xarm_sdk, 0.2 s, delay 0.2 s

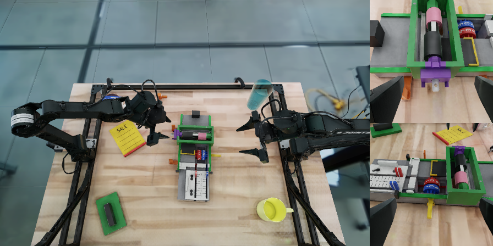R 5 -197 194, -1 85 -53, 100 2 0, 81. L 79 86 135, -5 -72 -70, -100 5 2, 69. Camera -262 10 937, 42 0 -91, 0 -100 -1
right.set_servo_cartesian([4.9, -196.6, 194.2, 179.9, -58.2, 91.1])
right.set_gripper_position(847)
left.set_servo_cartesian([79.3, 85.8, 134.7, 178.5, -45.8, -91.7])
left.set_gripper_position(722)

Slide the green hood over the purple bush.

right.set_servo_cartesian([4.8, -196.5, 194.3, 179.9, -58.2, 91.1])
right.set_gripper_position(848)
left.set_servo_cartesian([79.6, 85.6, 148.9, 178.4, -45.9, -91.7])
left.set_gripper_position(434)
